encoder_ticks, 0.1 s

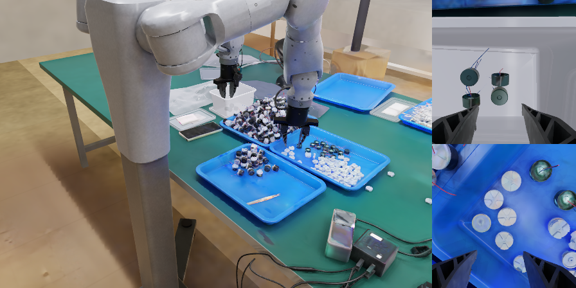R joints 18 -72 -69 -81 114 35 12, 441 -186 55, 0 0 -100, 71 -70 0, 38. L joints 10 -60 17 -52 -16 20 -66, 517 238 62, -1 0 -100, -100 -1 1, 37. Camera -391 -798 651, 55 66 -51, 77 -63 0
2248,1230,1268,1126,3348,2452,2185,38,2159,1367,2242,1461,1865,2273,1291,37

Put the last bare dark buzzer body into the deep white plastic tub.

2273,1236,1266,1109,3348,2462,2190,38,2140,1378,2242,1439,1866,2283,1279,38
